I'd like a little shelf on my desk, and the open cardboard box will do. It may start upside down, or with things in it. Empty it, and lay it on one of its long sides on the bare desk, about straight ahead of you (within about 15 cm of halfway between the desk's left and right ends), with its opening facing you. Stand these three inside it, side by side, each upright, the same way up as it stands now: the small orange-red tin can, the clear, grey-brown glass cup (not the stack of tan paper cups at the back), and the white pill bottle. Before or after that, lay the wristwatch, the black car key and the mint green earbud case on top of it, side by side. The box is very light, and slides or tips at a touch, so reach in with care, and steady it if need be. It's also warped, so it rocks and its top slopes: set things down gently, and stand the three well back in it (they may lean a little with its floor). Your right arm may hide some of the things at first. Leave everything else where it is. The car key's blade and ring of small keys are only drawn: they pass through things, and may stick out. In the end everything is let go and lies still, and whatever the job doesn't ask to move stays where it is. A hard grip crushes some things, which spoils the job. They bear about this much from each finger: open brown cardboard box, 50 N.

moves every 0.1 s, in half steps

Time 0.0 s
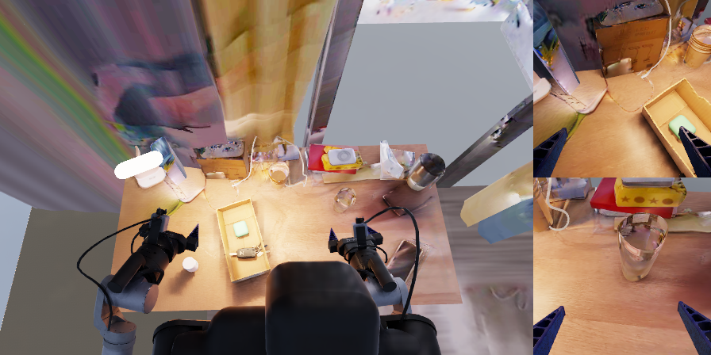C567 R563778326486557581599501517104e578735205 L433746323523556580596500473103e412722206

L508506500496508504473
L517512496492518509473
L535526500484530515484
L548540506478538521500
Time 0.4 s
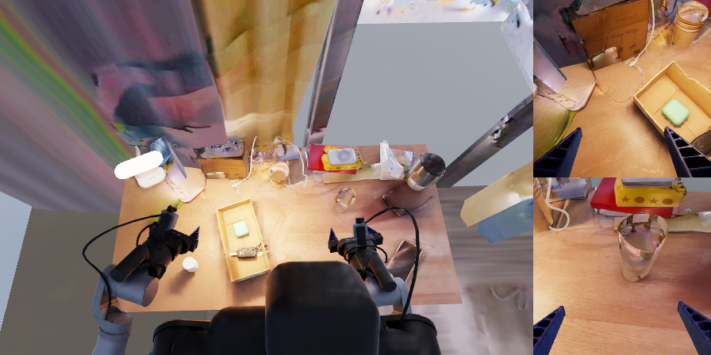C567 R563778326486557581599501517104e578735205 L439750322530565570591504458077e406719213

L562546512477542522500
L566552514476544521500
L569558516477544522500
L567560518477544522500
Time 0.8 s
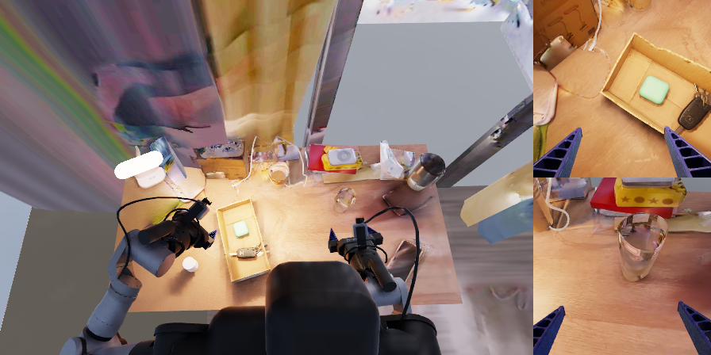C567 R563778326486557581599501517104e578735205 L452761325537580547572508431076e400716236

L569562519476546524500
L566564519476544524500
L563564519478542521500
L558564517478540521500
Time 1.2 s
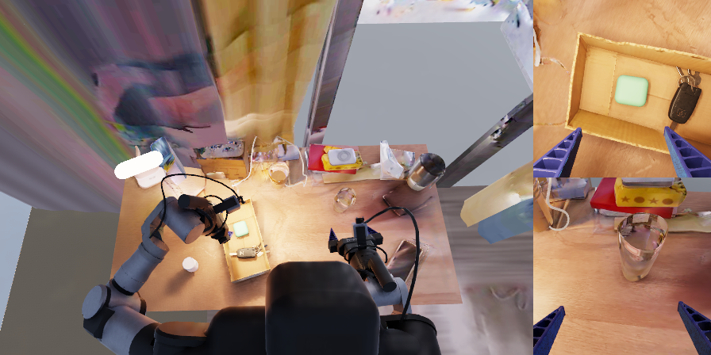C567 R563778326486557581599501517104e578735205 L465775328533592521545504411076e407717260

L539550514482528517500
L526536510488520511500
L509520505495510506500
L501506501
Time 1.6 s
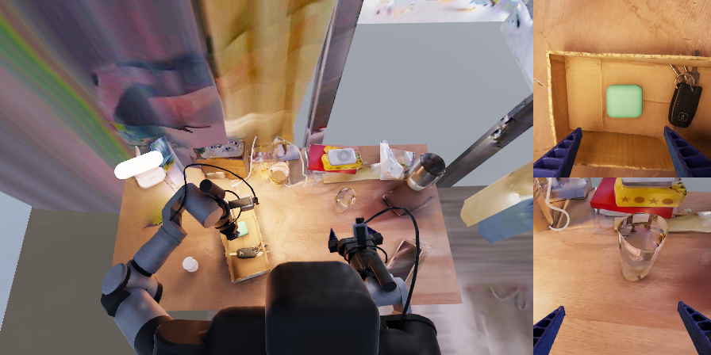C567 R563778326486557581599501517104e578735205 L470781329529595510533500406076e415718271

hold
hold
L501522499
L504544496500502500500
L505554494
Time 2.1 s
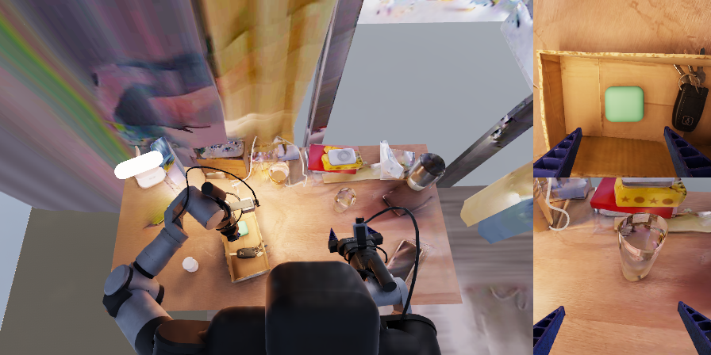C567 R563778326486557581599501517104e578735205 L471786329529595511532501405076e416720270

L504550498
L504550501
L506550500
L504550498
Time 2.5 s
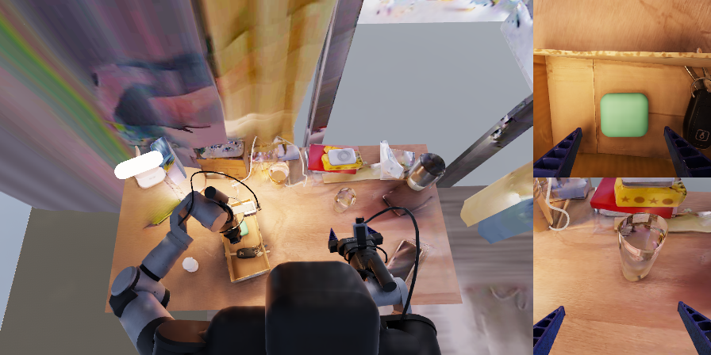C567 R563778326486557581599501517104e578735205 L471796330529595511532501405076e419723269

L504550498
L503546500499500501494
L503542500499500501494
L503524500500500500460
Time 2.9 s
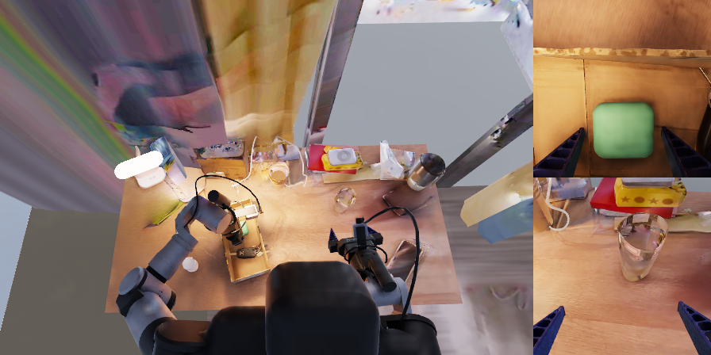C567 R563778326486557581599501517104e578735205 L472805330529595510532500405064e422726268

L501508499500500500460
L500502500500500500460
L500502500500500500460
L500484500500500500460
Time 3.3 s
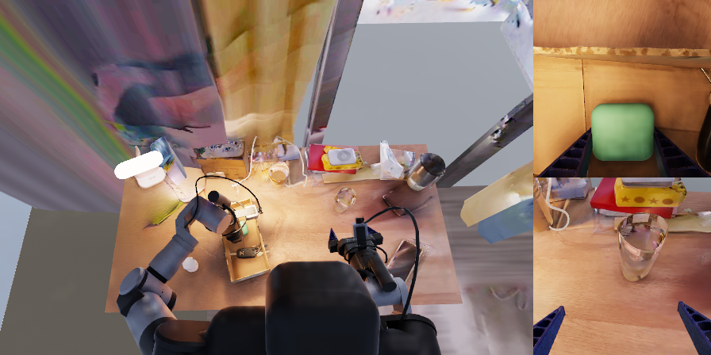C567 R563778326486557581599501517104e578735205 L472805329529595510532500405053e421725268

L500466500500500500460
L503440503
L504426504
L503420505
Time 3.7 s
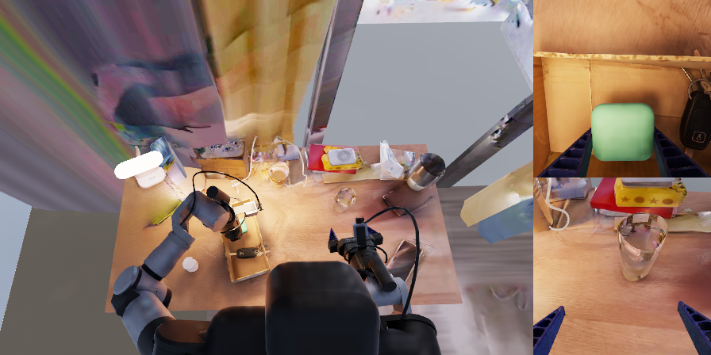C567 R563778326486557581599501517104e578735205 L472793329528595509533500405053e419723269

L502422504
L502440504
L502458504
L501480501
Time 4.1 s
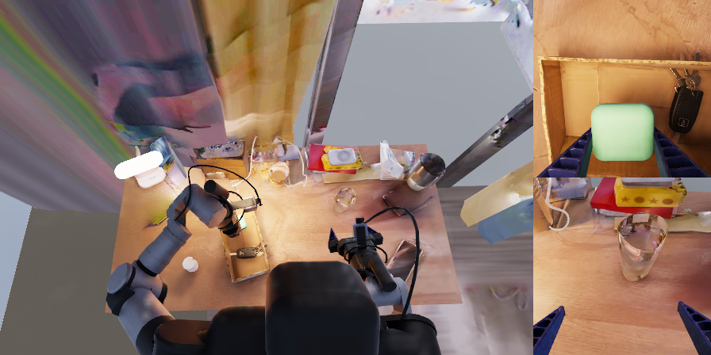C567 R563778326486557581599501517104e578735205 L472783329529595510532500405053e417720271

L501492501
hold
hold
L485482505500496497490
L469464510500492497490
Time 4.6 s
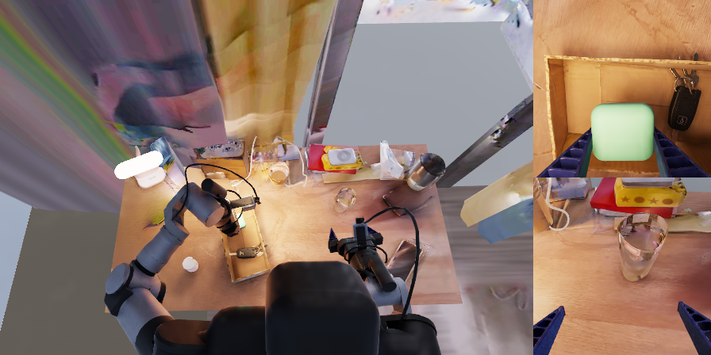C567 R563778326486557581599501517104e578735205 L470780330529595510534500406053e415718271

L431462526500484500490
L407466535500478500490
L386490540501474501490
L385510539500474500490
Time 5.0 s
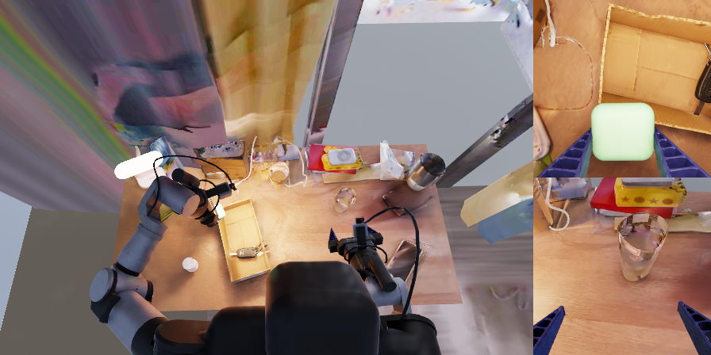C567 R563778326486557581599501517104e578735205 L451776337527595515548500412053e410714269

L391542534497474500490
L398564535499476501490
L426588522499480501490
L448598515499484499490
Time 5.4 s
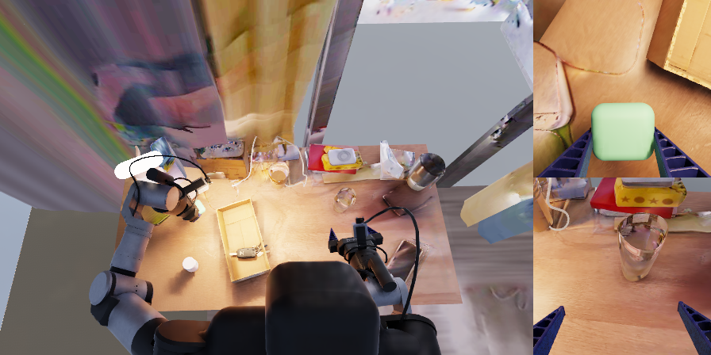C567 R563778326486557581599501517104e578735205 L433789344525595519560500420053e410715268

L475584504499492499490
L486564501
L497548500
L499540499
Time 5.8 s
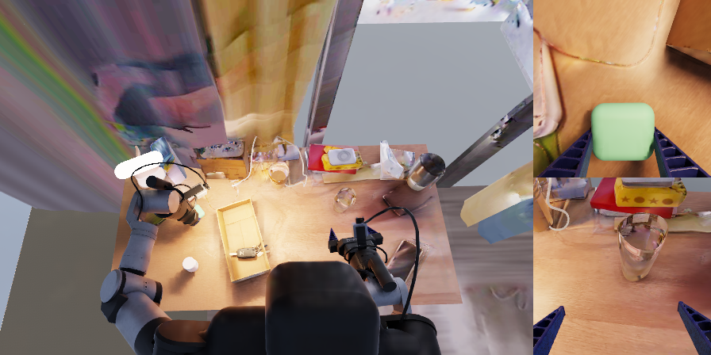C567 R563778326486557581599501517104e578735205 L431802344524595519562500422053e414719269

L499528501
L501520501
L501510501500498500518
L501504501500500500518e495492503
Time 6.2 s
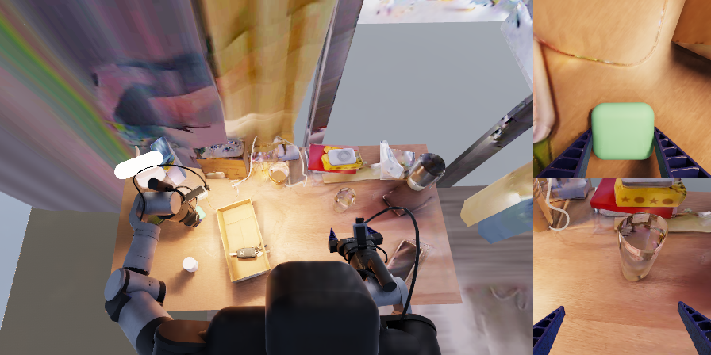C567 R563778326486557581599501517104e578735205 L431806344524595519562500422061e416720269

L499502501500500500515e493490505
L496500502
hold
hold
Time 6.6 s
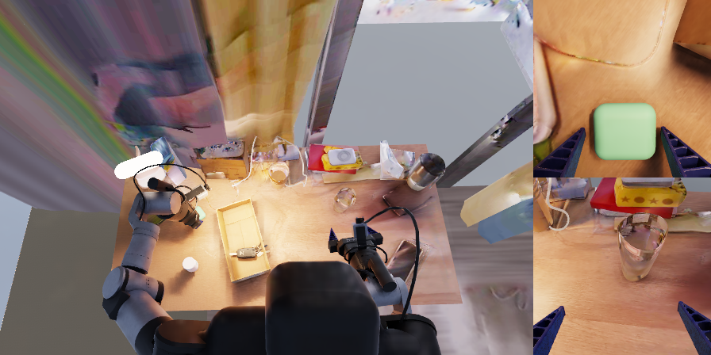C567 R563778326486557581599501517104e578735205 L431806344524595519563500422070e415719270

hold
hold
L497480497
L494458495
L491440495
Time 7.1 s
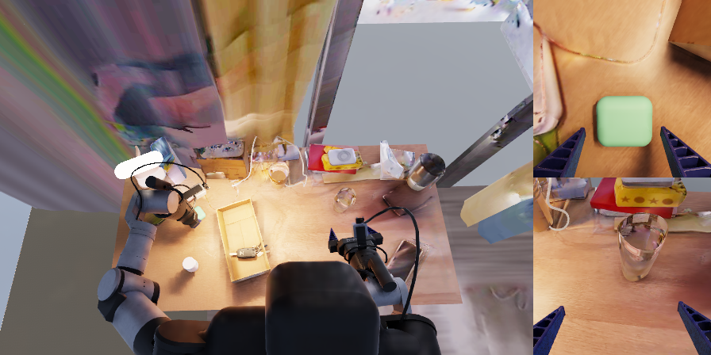C567 R563778326486557581599501517104e578735205 L430800343524595519563499422070e412717268

L494432495
L505440488501506501486
L516452482501512501486
L549462458500522500492
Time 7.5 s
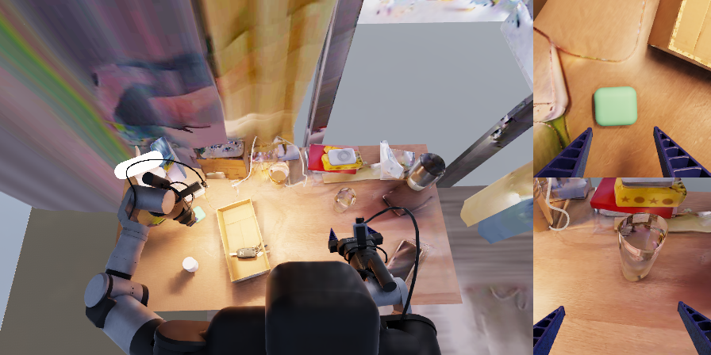C567 R563778326486557581599501517104e578735205 L432789340525595518558500419057e407714265

L571464442500528500500
L594470428500534500500
L601472424500536500500
L603476421501536499500
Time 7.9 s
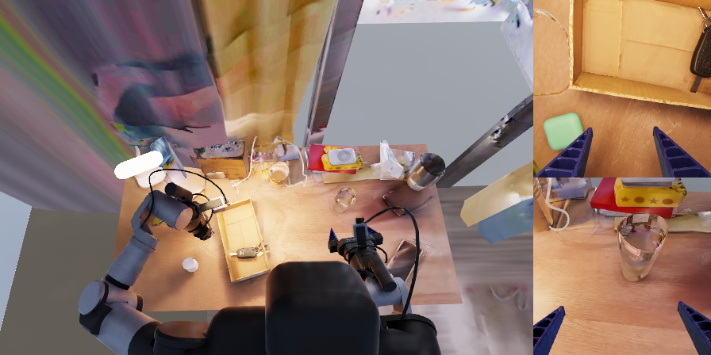C567 R563778326486557581599501517104e578735205 L451783326528595512538500408057e405714261

L602478422501536499500
L602486422500536500500
L604492427500536500500
L578502446501530499500
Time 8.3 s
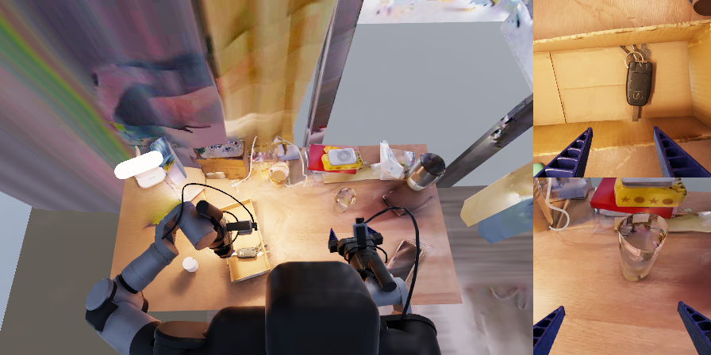C567 R563778326486557581599501517104e578735205 L471780311530595504515500401057e407717261

L555508463501524499500
L525508482500512500500
L510502492
hold
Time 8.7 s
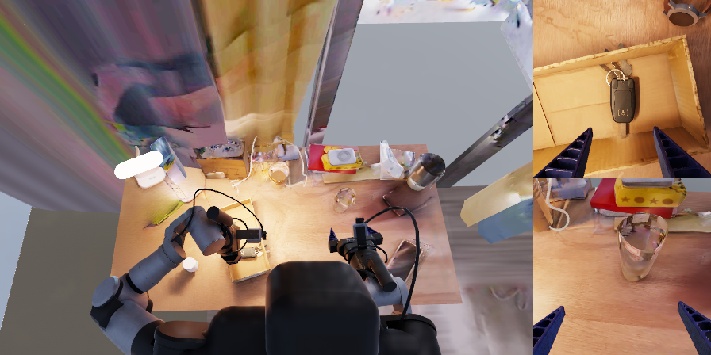C567 R563778326486557581599501517104e578735205 L476782308531595502508500400057e410719262

hold
L503520500501502501500
L506540500
L507550495
L503550497
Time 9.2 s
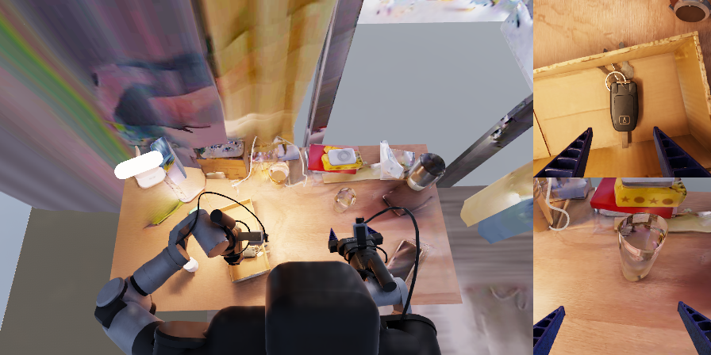C567 R563778326486557581599501517104e578735205 L477789308531595503507501400057e411722261

L503550497
L503550497
L504548498
L504548498
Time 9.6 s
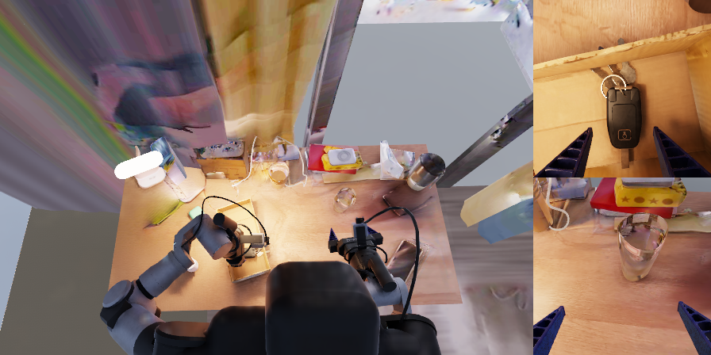C567 R563778326486557581599501517104e578735205 L477799308531595503507501400057e414725259

L503544497500502500494
L503540497500502500494
L501524499499500501460
L500510497499500501460
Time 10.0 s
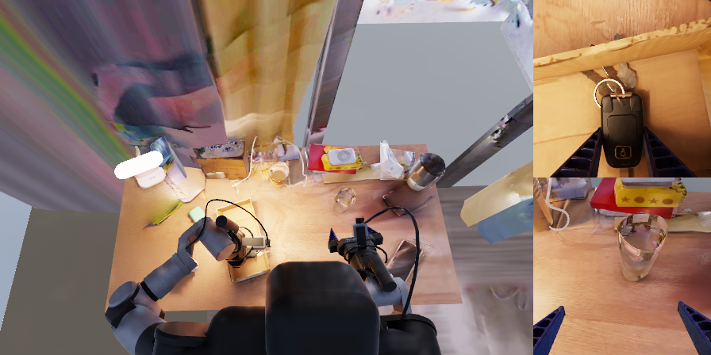C567 R563778326486557581599501517104e578735205 L478805308530595502506501400036e416727259

L500502500500500500463
L500502500500500500467
L500484500500500500467
L500466500500500500467
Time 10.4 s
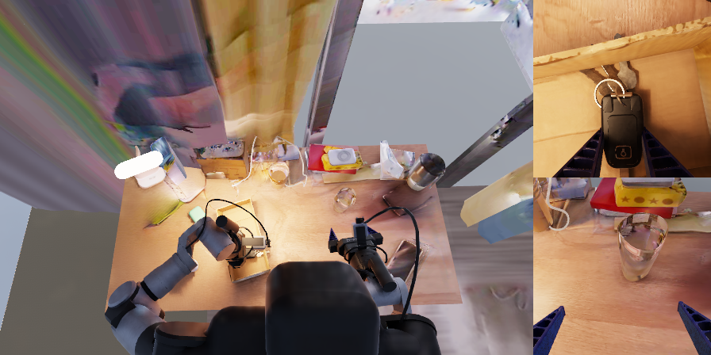C567 R563778326486557581599501517104e578735205 L478803307530595502506500400035e415726259

L501440501
L503426503
L503422505
L502422504
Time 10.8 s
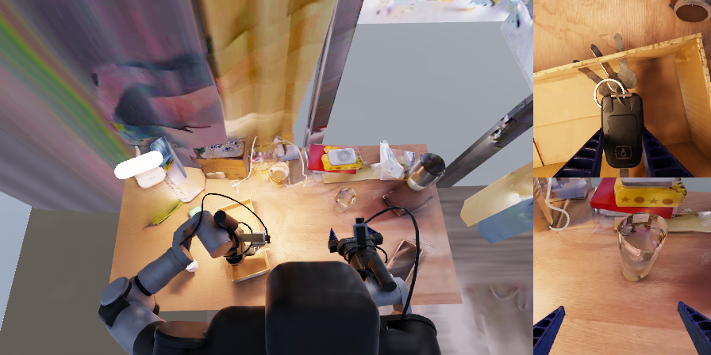C567 R563778326486557581599501517104e578735205 L478789307530595502506500400035e413722262

L500442503
L502460504
L501480501
L501492501
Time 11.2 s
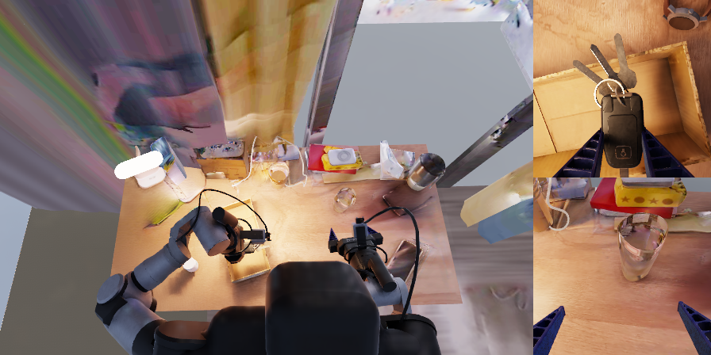C567 R563778326486557581599501517104e578735205 L478782308530595502506501400035e411720263

hold
hold
L480482504499488499490
L462466509500478497490
L425462524501464499490
